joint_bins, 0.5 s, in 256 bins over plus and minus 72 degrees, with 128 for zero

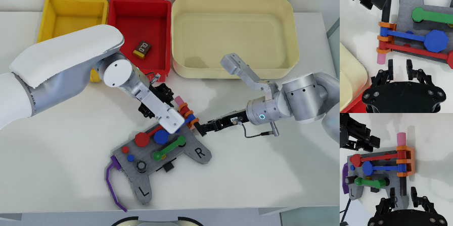R joints 86 52 -103 -89 108 50 10, 438 -117 79, 5 60 -80, 51 -70 -50, 29. L joints -104 17 124 -73 -35 -12 -47, 479 -4 86, 1 -44 -90, -67 66 -33, 23. Camera 162 5 857, 37 -3 -93, 2 -100 3

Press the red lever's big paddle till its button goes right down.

128 128 128 128 128 128 128 109 123 135 126 113 110 161 108 0
